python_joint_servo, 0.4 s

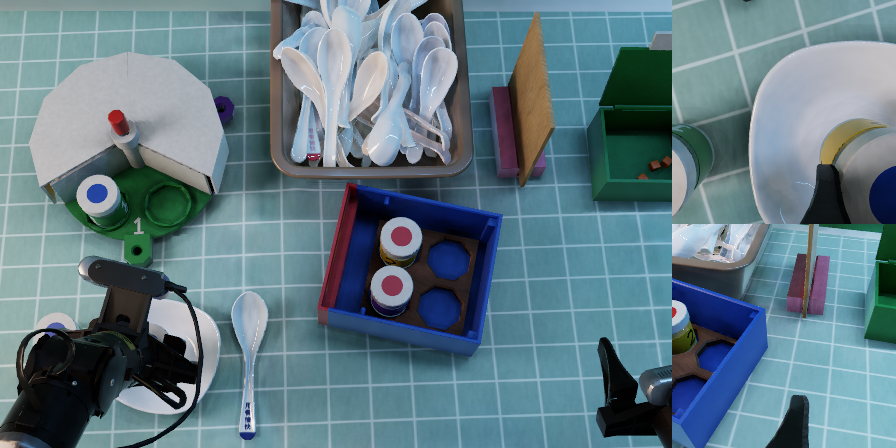R joints 9 33 -16 6 15 -6, 226 -254 191, 87 16 -47, 19 -98 0, 70. L joints -14 74 -37 -1 39 2, 249 235 91, 30 -7 -95, -25 -97 0, 47. Camera 53 40 1034, 33 0 -94, -1 -100 0
right.servo_j([0.162, 0.570, -0.279, 0.097, 0.260, -0.100])
right.gripper.move(0.070)
left.servo_j([-0.248, 1.285, -0.649, -0.023, 0.672, 0.036])
left.gripper.move(0.047)

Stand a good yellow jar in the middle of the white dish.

left.servo_j([-0.257, 1.377, -0.570, -0.028, 0.508, 0.023])
left.gripper.move(0.001)
